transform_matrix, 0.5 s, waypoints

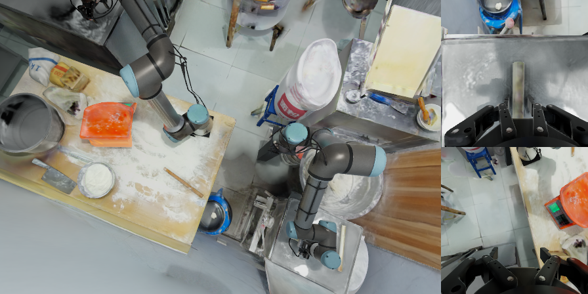R -326 -801 439, 0 0 -100, 92 -39 0, 88. L 568 458 63, 0 -1 -100, -98 19 0, 43. Camera 350 -71 1379, -16 -3 -99, -20 98 0
right matrix: 0.393 0.920 0.000 -0.326 0.920 -0.393 0.004 -0.801 0.004 -0.001 -1.000 0.439; gripper: 0.088
left matrix: -0.186 -0.983 -0.002 0.568 -0.982 0.186 -0.015 0.458 0.015 0.000 -1.000 0.063; gripper: 0.043

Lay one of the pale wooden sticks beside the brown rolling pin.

right matrix: 0.393 0.920 0.001 -0.326 0.920 -0.393 0.004 -0.800 0.004 -0.001 -1.000 0.439
left matrix: -0.185 -0.983 -0.004 0.568 -0.983 0.185 -0.015 0.458 0.015 0.001 -1.000 0.061; gripper: 0.003
